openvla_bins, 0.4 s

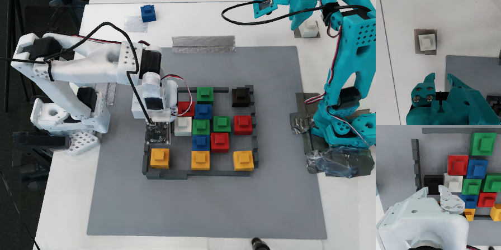R -37 -11 566, 2 45 89, 100 0 -2, 15. L 212 -216 637, 5 39 92, 1 92 -39, 21. Camera 547, -3 -44 -90

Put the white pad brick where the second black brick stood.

127 107 117 128 131 129 0 156 115 137 134 124 115 44
